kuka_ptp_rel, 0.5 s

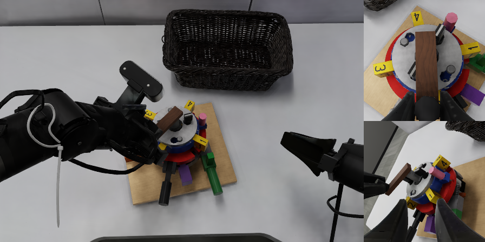R joints -14 63 -18 91 64 -77, 235 -173 207, 58 77 -26, 40 -54 -74, 24. L joints -43 81 -55 3 35 2, 268 54 181, 41 -40 -82, -69 -72 1, 18. Camera -9 9 698, 50 -1 -87, -1 -100 1

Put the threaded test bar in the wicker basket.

R: GRIP(23.6)
L: PTP_REL {A1 -0.52, A2 -0.24, A3 0.22, A4 1.73, A5 -0.17, A6 -1.49}
L: GRIP(36.1)
